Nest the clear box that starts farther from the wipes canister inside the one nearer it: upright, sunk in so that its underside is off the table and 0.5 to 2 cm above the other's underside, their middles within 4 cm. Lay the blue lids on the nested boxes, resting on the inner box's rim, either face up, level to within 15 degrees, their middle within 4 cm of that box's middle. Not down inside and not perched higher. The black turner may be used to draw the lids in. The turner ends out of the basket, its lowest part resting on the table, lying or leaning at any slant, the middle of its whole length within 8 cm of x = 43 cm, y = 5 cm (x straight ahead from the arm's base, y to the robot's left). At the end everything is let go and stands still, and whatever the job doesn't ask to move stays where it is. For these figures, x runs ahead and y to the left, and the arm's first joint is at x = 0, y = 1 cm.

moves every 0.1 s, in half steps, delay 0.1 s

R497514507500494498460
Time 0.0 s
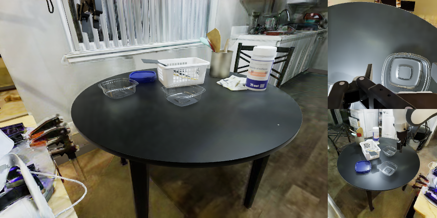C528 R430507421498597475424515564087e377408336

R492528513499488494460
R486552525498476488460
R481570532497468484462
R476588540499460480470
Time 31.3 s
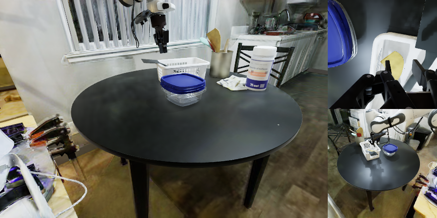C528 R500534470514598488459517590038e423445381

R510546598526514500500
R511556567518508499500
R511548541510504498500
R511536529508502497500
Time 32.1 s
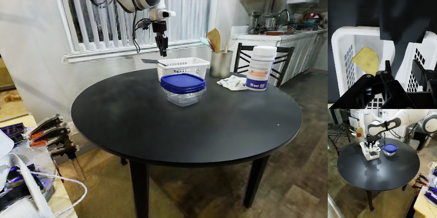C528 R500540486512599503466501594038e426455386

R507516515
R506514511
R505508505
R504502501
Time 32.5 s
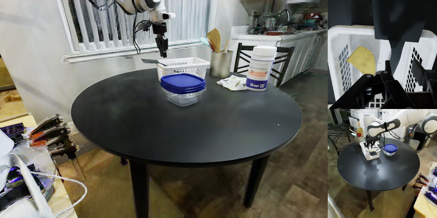C528 R500542488512599505466500594038e426456386

R504496497
R502494498
R499496496
R497498496
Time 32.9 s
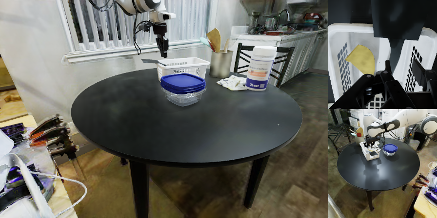C528 R501542488513599505466500594038e426457387

R497500494
R497500496
R497500494
R497500496
R497500496
R497500496
R497500496
R497500496
R497500496
R497498496
R497498496
R497498496
R497498496
R497496496
R500496498
R500496498
hold
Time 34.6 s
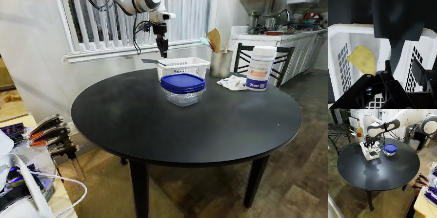C528 R501542488513599505466500594038e426457387

hold
hold
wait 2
R500522500500502500500
R502542502500504500500
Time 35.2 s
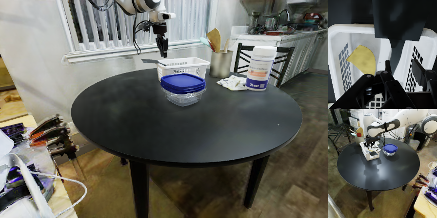C528 R501542488513599504466500594038e426456387

R505566503500508500500
R508582511502510500500
R511580518504510497500
R512572522506508497500
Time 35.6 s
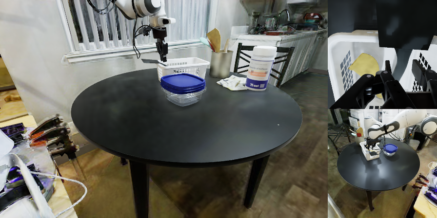C528 R500549485512599502469502595038e426458387

R512548524506506497500
R512526524505504495500
R514512524505502495462
R515506526505502495462
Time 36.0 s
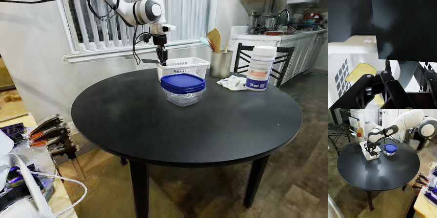C528 R500556485511599501471502596037e427461388

R514506524505502495464
R514508524506502497473
R512510520506502497476
R511510516504502497477
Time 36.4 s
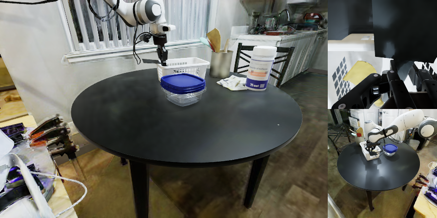C528 R500555487512599502471501596023e427462389

R506508511502500498477
R503508506
R500508500
R498508498
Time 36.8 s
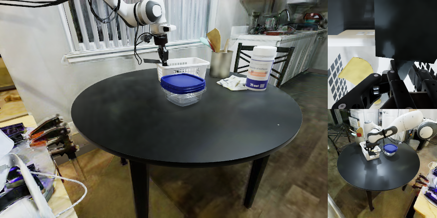C528 R502555489513599504472500596023e427464389

R497508496
R497506496
R497506496
R497506496
R497506496
R497506496
R497506496
R497506496
R497506496
R491490495
R485474494500500498490
R474444492501500494490
R462418490501500492490
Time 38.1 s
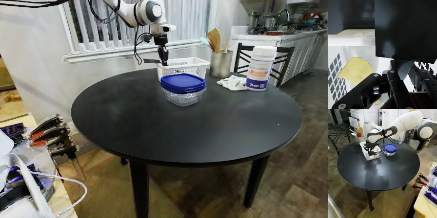C528 R501555489514599504472500596023e426463389

R450380480500500490490
R444350471500500488490
R438334458500500486490
R432330447499498484490
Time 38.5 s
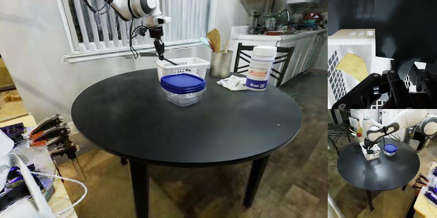C528 R496543493517598508472498596023e422455388

R428356421498494486490
R425384401496490488490
R428426374494484491490
R429458356493480493490
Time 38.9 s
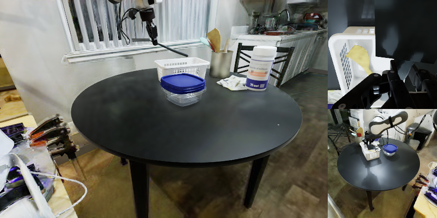C528 R488524489523597510469498595023e415438380

R428476340493474495490
R425484330493468497490
R419482321493466497490
R409480319495464497490
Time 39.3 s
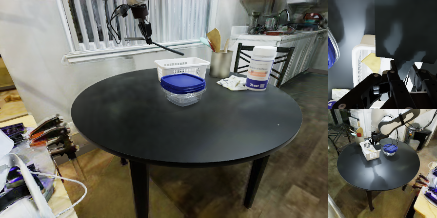C528 R481523473524597510460501592023e407425368

R400478316496464499490
R396478317498462498490
R396478317498462498490
R398480316498462498490
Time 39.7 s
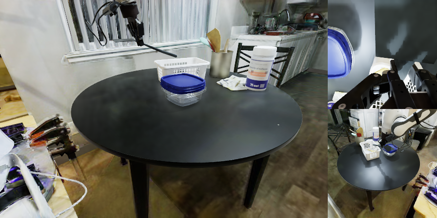C528 R472522453522597512446502584023e397414354

R400490318497464496490
R405498321499464496490
R415530334499466494490
R422560349499470496490
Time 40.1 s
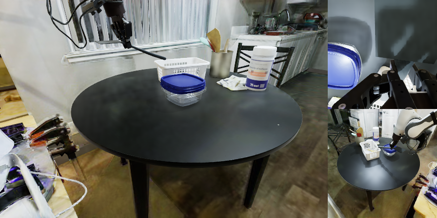C528 R461523432520597514433503574023e384409339

R435594377499474496490
R443618402502480498490
R455628426502484498490
R466634441500486498490
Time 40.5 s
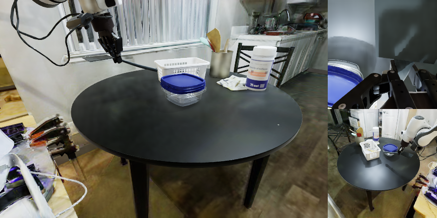C528 R454534418520597515427504568023e379408332

R478624453497488496490
R485616462498490498490
R485600472498494498490
R484588478
